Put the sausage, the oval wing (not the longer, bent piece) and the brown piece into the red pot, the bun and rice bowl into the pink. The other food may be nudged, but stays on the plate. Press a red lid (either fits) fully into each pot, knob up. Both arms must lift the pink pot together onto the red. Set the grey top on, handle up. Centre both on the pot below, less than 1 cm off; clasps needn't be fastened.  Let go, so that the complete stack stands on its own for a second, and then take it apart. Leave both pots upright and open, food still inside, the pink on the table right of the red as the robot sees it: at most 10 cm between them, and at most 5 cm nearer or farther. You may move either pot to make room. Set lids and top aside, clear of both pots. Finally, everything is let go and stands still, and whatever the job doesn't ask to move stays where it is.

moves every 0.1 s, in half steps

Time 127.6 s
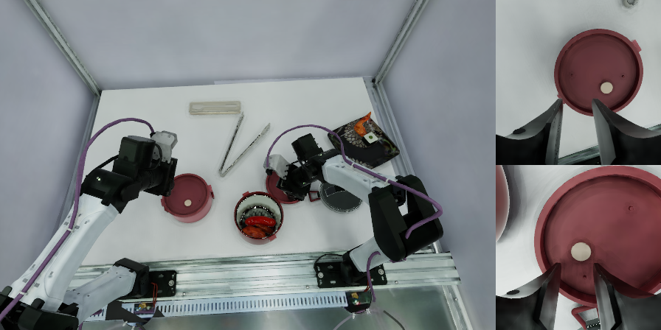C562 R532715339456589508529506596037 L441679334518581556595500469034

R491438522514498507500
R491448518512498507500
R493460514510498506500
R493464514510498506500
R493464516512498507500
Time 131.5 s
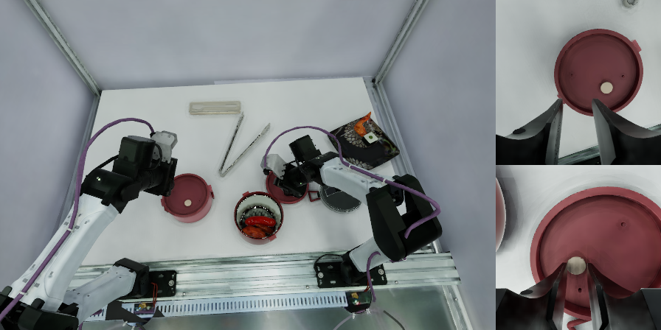C562 R529716341453587513528502596022 L441679334518581556595500469034

R502500504502500498477
R502500502500500500481
R502500502502500500481
R502500502502500500481
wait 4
R511484485492500496490
R520466467484500491490
R522432461482500491490
R520398461482500491490
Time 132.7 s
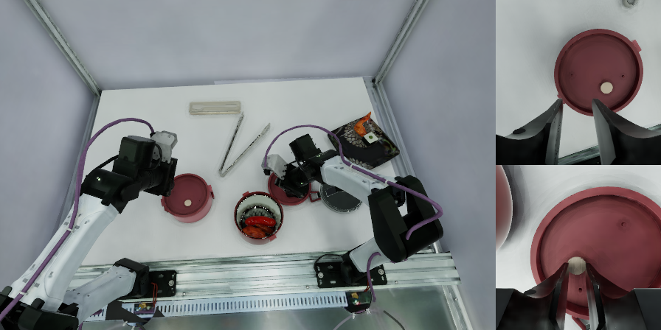C562 R530714338456589508529505596020 L441679334518581556595500469034

R511356475488500495490
R507330484494500498490
R500320490500504502490
R496320490502508502490
R481346477504514504490
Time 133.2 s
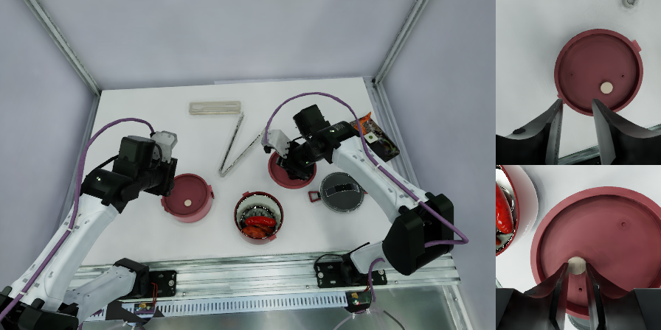C562 R528684342455588514531501595020 L441679334518581556595500469034

R464370464508520506490
R442432417504518506490
R430472384502518508490
R430510366498516506490
R432534369498514506490
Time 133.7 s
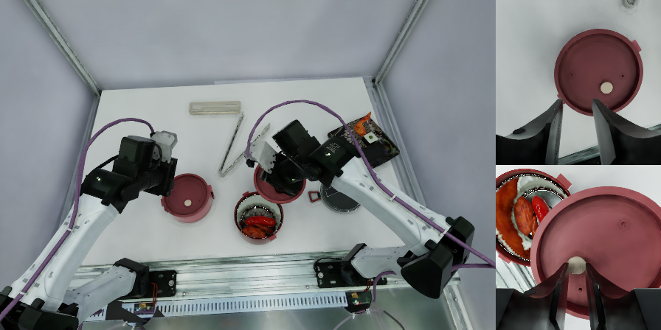C562 R516677324455588517532499595020 L441679334518581556595500469034

R443540399498512506490
R450540419500510506490
R466526452502510506490
R477518471502508506490
R486500491504508508490
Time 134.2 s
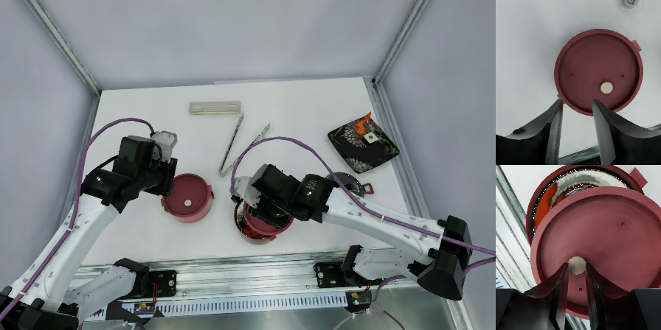C562 R510688308458590514532501595020 L441679334518581556595500469034

R490488500504508510490
R490482502504504510490
R492478500504502510490
R494482500504502508490
R494482498504502506490
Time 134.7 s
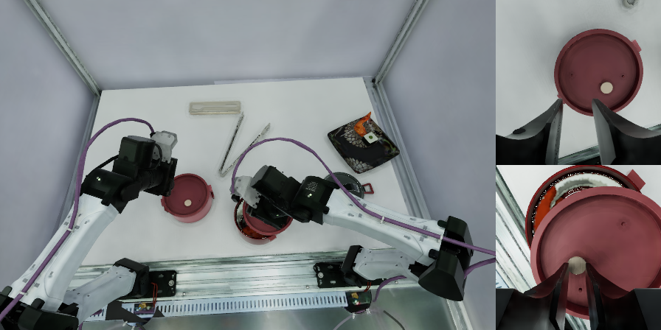C562 R509687309456588515534501594020 L441679334518581556595500469034

R496484498502502506490
R496490500
R496494502
R496496502
R498496502
R498496502
R498496502
R498496502
R498496502
R498496504
R498498504
R498498502
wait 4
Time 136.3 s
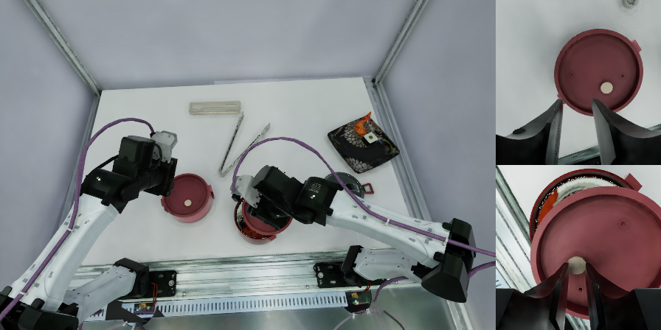C562 R509686308454587517535501594020 L441679334518581556595500469034

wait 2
R484504501504500506490
R468508498506502510490
R464514494506500510490
R471524487
R485532487
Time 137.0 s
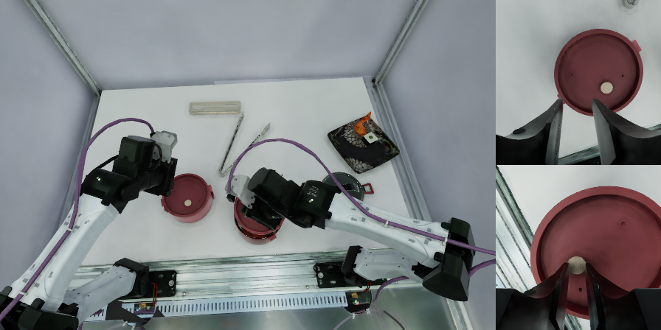C562 R503684308448583519535500594020 L441679334518581556595500469034

R494536490498500494490
R500532492496500492490
R504530492496500492490
R506528490496500492490
R508524490498500494490
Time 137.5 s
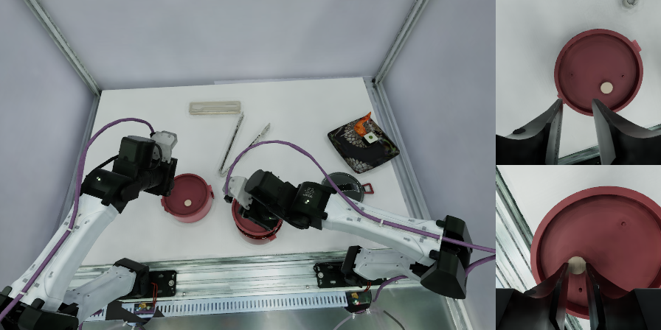C562 R502686308448583519535500594020 L441679334518581556595500469034

R508524490498500494490
R508522492498500494490
R506514496
R502508498
R502504500
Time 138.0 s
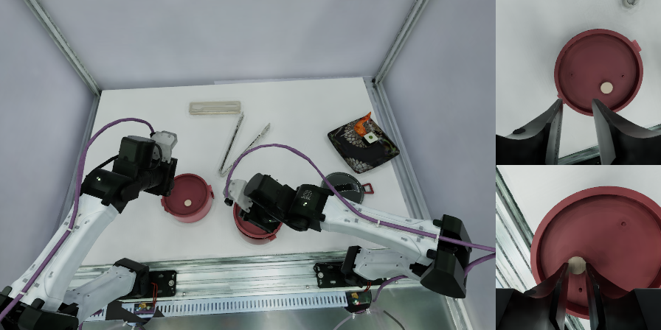C562 R503688307450585519535500594020 L441679334518581556595500469034

R500504498
R500500500
hold
R500506500498500498490
R500510500498500496490
R500516500496500494490
R500518500496500492490
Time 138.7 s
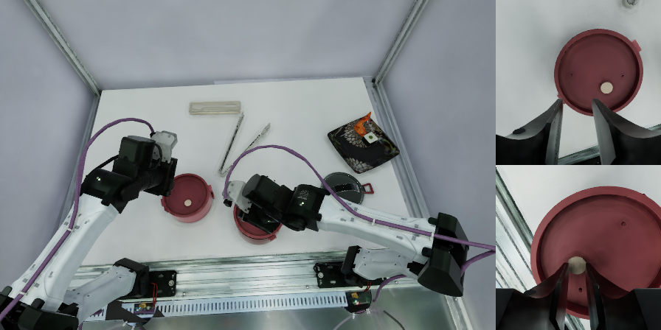C562 R503690307452586518535500594020 L441679334518581556595500469034

R500520500496500492490
R500518500496500494490
R500514500496498494490
R500512500
R500510500498498496490
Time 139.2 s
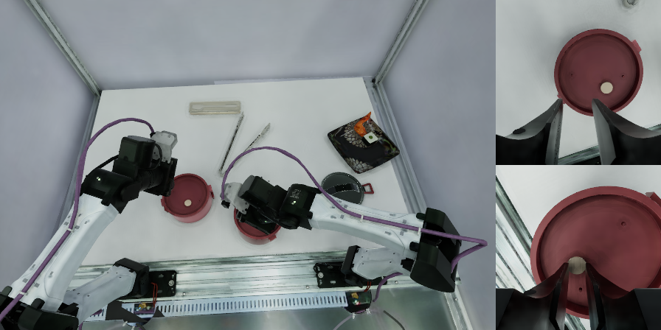C562 R503694307456588516535501594020 L441679334518581556595500469034

R500508498
R502506498
R504506498
R504506498
R504506498
R504506498
R504506498
R504506498
R504506498
R504506498
R504506498498500496515 L508500494506528498500
R504506498498500496515 L517500489512554495500
R514510493496500492514 L507516476516578493505
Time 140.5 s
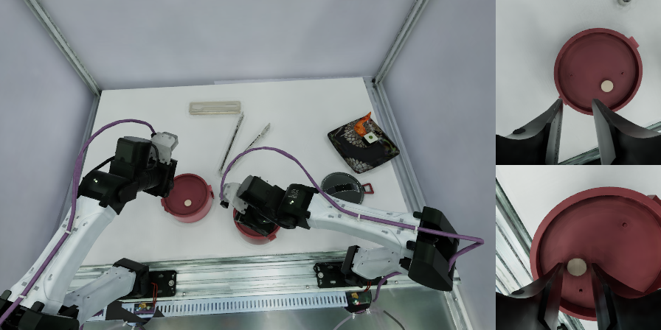C562 R502695307456589516535501594033 L441678333525579556591500459034

R525508489495500488500 L498534466520592491505
R525486487495500488500 L486550463521596489508
R527464487495498488500 L486556463521598487505
R510434491496490496500 L491550470519594485507
R484406497502482508500 L498550468515590483500
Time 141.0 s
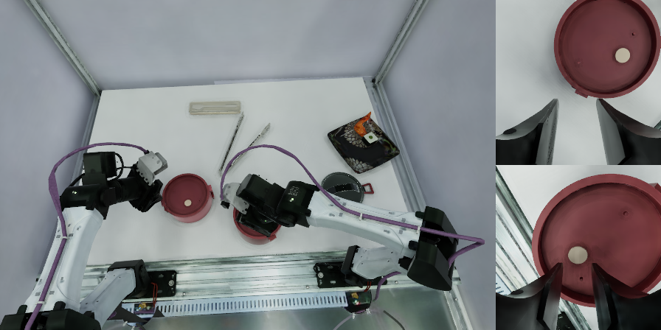C562 R504691307460591514534500594033 L432687329550573546565504424045

R445396523505466522500 L505544470511580481505
R418400542504452532500 L507542470507570478500
R396428571504440536507 L511530477507556478500
R387448593504434542507 L511518485509544480500
R375468602506430548509 L513510489507530482500
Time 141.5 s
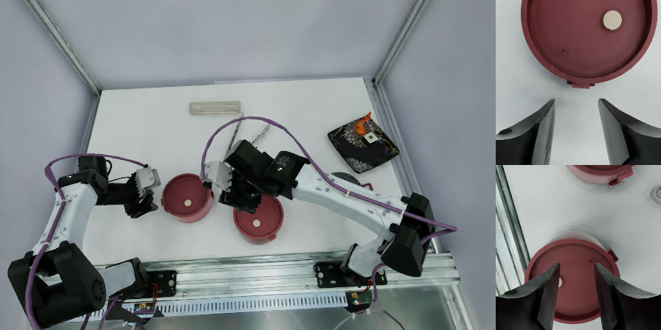C562 R488680320445583503509502600040 L428698327566570527537501407048

R365474607509426557505 L515508489503520482500
R379504594507432554507 L516498491501512484500
R398528581505440552505 L519492489499508484500
R436548549502454540505 L519488489497504486500
R457554528500464532500 L519488489495502486500
